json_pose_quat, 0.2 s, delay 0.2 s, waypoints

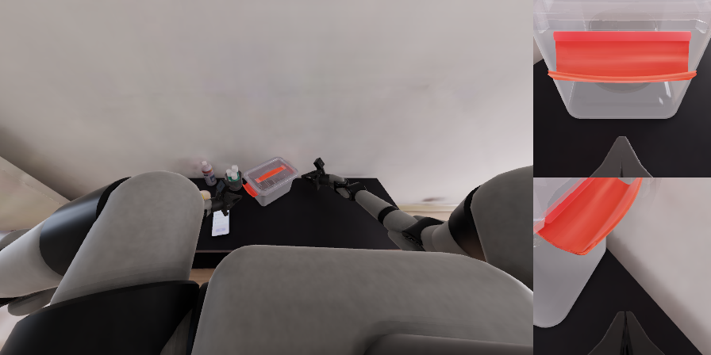R 610 -113 71, 48 80 -35, 85 -52 -1, 1. L 457 193 81, 59 -74 -34, -78 -62 1, 0. Base. Camera 61 60 623, 70 2 -72, 4 -100 0
{"right": {"position": [0.610, -0.113, 0.071], "rotation": [0.282, -0.719, -0.400, -0.493], "gripper": 0.001}, "left": {"position": [0.457, 0.193, 0.081], "rotation": [0.252, 0.737, -0.353, 0.518], "gripper": 0.000}, "base": [0.000, 0.000, 0.000]}

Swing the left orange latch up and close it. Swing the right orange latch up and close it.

{"right": {"position": [0.610, -0.112, 0.073], "rotation": [0.281, -0.721, -0.400, -0.491]}, "left": {"position": [0.457, 0.193, 0.082], "rotation": [0.257, 0.734, -0.352, 0.520]}}
